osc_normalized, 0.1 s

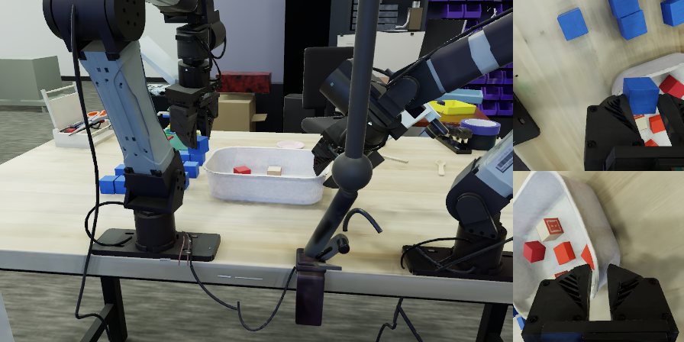R 193 -28 58, 62 32 -72, -40 -66 -64, 16. L 212 231 124, 17 7 -98, 93 -34 13, 30. Camera -547 22 349, 93 10 -36, 11 -99 0

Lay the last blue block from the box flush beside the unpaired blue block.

[0.000, 0.000, 0.000, 0.000, 0.000, 0.000, 0.66, -0.046, 0.036, -0.027, -0.003, -0.001, 0.103, 0.62]
